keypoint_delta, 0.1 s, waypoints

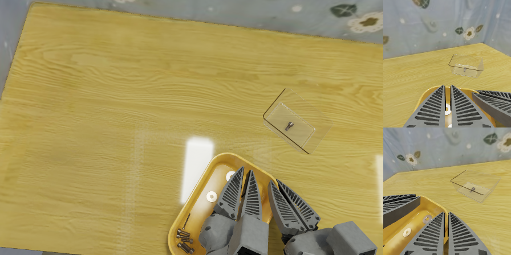R 212 596 47, -27 54 79, 96 23 17, 7. L 137 556 66, 31 51 80, 92 5 -38, 11. Camera 655, 6 96 28, 100 -6 0

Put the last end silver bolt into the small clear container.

R500500500505502501496499499 L474499462481501509479500504
